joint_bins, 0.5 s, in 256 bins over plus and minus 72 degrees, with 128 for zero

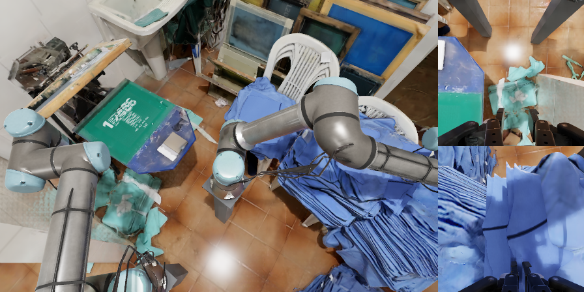R joints -61 -49 64 -104 -90 -56, -602 -725 127, 1 1 -100, 100 -9 1, 9. L joints 47 -101 109 -98 -90 -50, 388 71 262, 0 0 -100, -13 99 0, 34. Camera -167 22 1081, 26 -33 -91, -79 -61 0

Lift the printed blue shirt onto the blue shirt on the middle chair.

128 131 132 121 128 128 0 128 128 128 128 128 128 99
